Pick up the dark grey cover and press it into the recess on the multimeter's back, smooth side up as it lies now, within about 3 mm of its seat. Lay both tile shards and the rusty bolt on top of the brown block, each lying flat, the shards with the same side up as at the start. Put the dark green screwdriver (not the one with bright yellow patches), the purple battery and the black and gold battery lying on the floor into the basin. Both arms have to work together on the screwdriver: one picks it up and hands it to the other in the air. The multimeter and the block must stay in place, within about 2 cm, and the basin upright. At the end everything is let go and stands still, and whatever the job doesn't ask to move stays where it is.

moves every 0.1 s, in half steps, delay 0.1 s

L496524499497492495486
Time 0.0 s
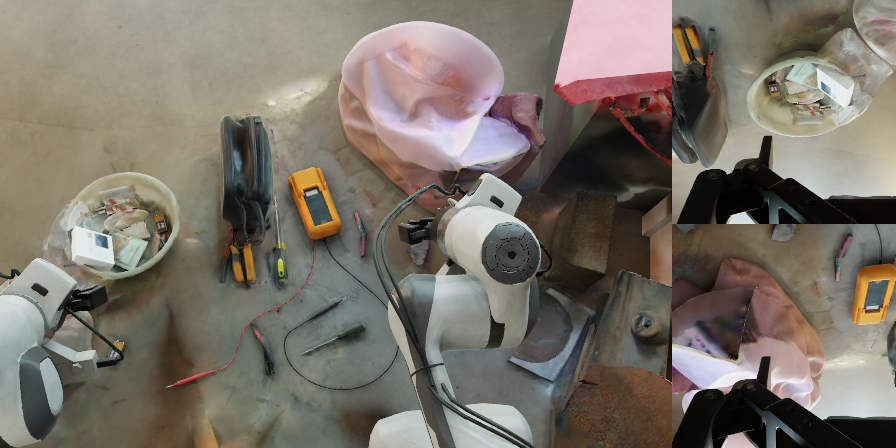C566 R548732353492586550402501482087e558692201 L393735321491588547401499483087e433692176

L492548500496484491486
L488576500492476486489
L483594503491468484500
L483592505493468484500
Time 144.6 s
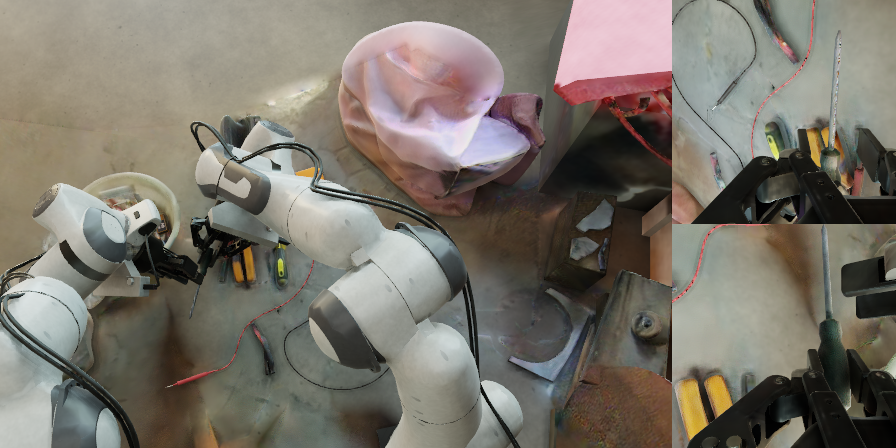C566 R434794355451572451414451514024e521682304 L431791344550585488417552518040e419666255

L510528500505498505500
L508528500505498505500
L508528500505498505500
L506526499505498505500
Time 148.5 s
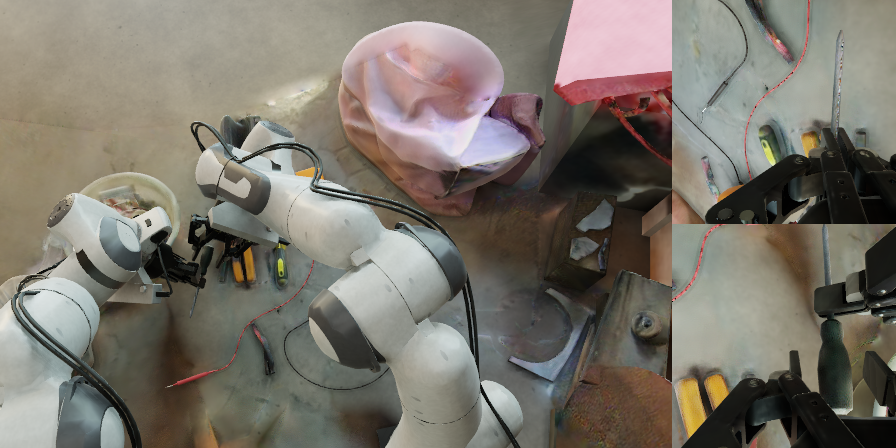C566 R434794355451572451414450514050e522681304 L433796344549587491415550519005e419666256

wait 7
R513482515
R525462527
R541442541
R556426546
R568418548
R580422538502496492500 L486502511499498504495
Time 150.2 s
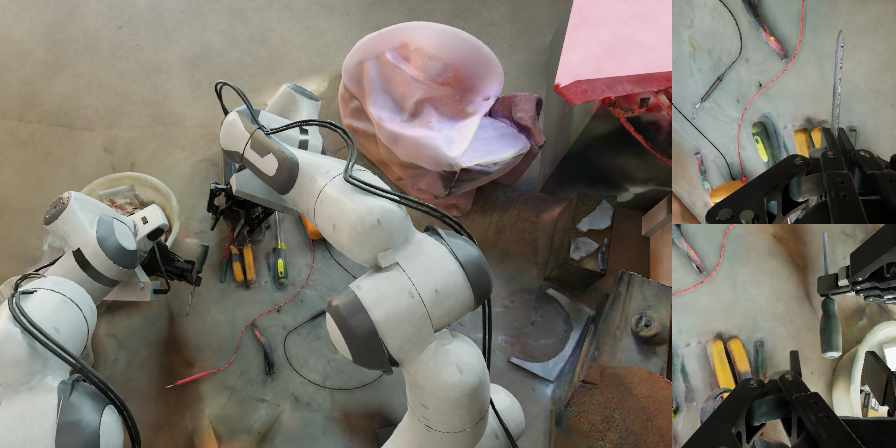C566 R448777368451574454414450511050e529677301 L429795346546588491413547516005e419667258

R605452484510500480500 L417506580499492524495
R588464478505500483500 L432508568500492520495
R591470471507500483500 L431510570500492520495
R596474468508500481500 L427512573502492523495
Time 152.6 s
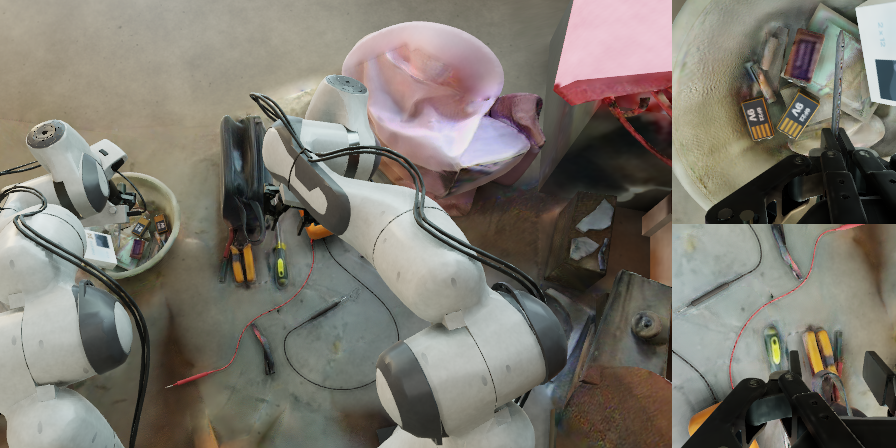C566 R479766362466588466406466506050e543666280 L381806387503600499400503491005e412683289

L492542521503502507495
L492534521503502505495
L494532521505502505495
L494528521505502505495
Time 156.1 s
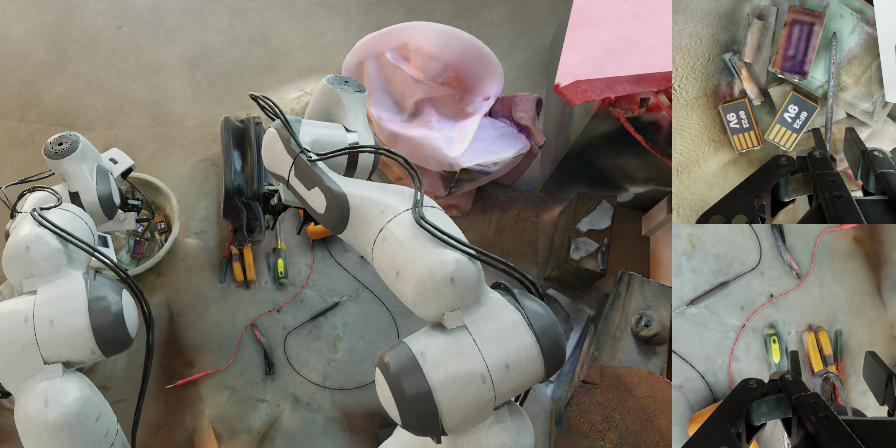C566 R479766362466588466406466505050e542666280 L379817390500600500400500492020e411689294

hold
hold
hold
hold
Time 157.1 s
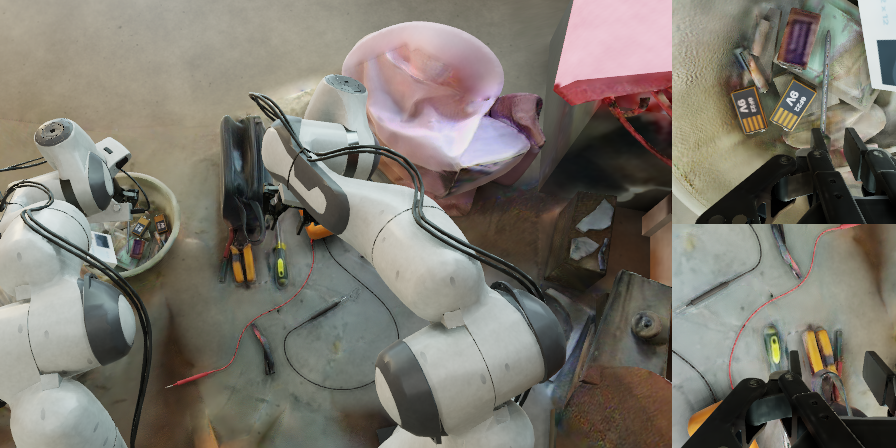C566 R479766362466588466406466505050e542666280 L380803391500600500400500492020e412684290

L498430491
L498468491
L497496493
L497508495
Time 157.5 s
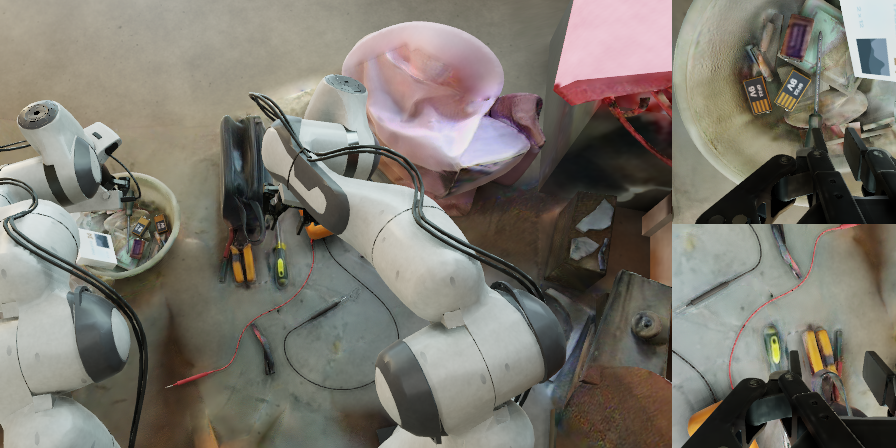C566 R479766362466588466406466505050e542666280 L380793390500600500400500492020e412680285

L497510495
L496510497
L496508497
L498508498
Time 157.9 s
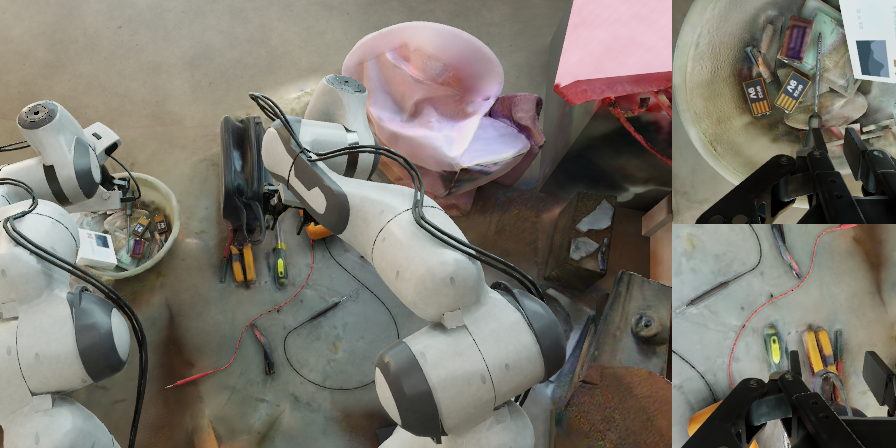C566 R479766362466588466406466505050e542666280 L380794390500600499400500492020e412680285

L498504500
hold
hold
hold
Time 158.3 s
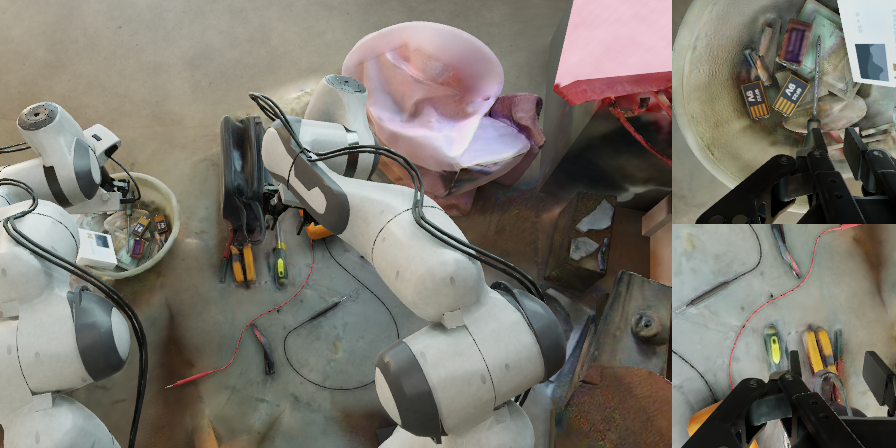C566 R479766362466588465406466505050e542666280 L379794390500600499400500491020e412681285

hold
hold
hold
hold
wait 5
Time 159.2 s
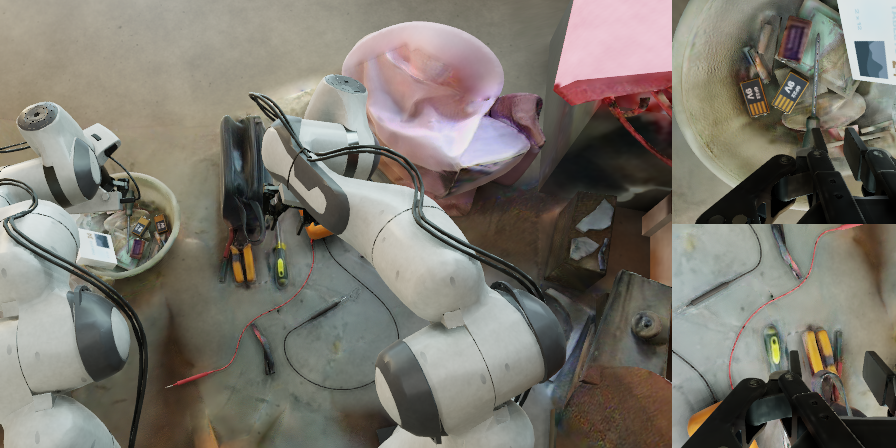C566 R479766362466588465406466505050e542666280 L379794390500600500400500491020e412681285

hold
hold
hold
hold
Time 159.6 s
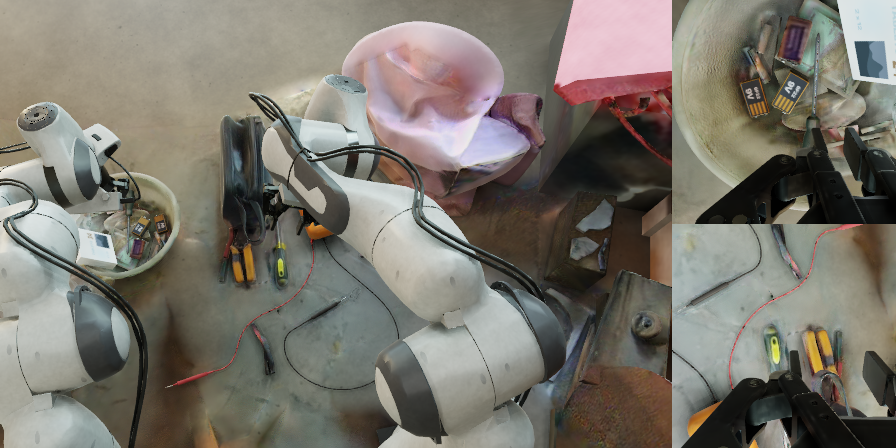C566 R479766362466588465406466505050e542666280 L379794390500600500400500491020e412681285

done
